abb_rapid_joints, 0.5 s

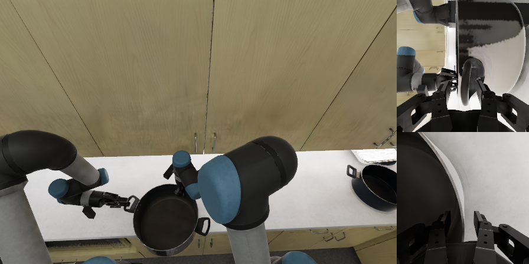R joints -152 -59 120 -151 -90 -31, 387 66 122, 0 0 -100, 85 -52 0, 35. L joints -156 -44 117 -84 -151 -99, 322 344 142, -9 -99 -8, 0 8 -100, 40. Camera -61 19 1074, 67 -3 -75, -2 -100 2
T_ROB_R: MoveAbsJ [-152.1,-58.9,119.8,-151.1,-90.1,-30.5], vmax, fine, tool0;
T_ROB_R: g_MoveTo 34.8;
T_ROB_L: MoveAbsJ [-156.5,-43.6,117.4,-84.0,-150.6,-99.1], vmax, fine, tool0;
T_ROB_L: g_MoveTo 39.9;

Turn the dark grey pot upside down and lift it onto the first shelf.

T_ROB_R: MoveAbsJ [-152.1,-58.0,119.8,-151.7,-90.0,-30.5], vmax, fine, tool0;
T_ROB_R: g_MoveTo 34.7;
T_ROB_L: MoveAbsJ [-157.7,-43.8,117.3,-83.5,-150.4,-99.0], vmax, fine, tool0;
T_ROB_L: g_MoveTo 39.8;
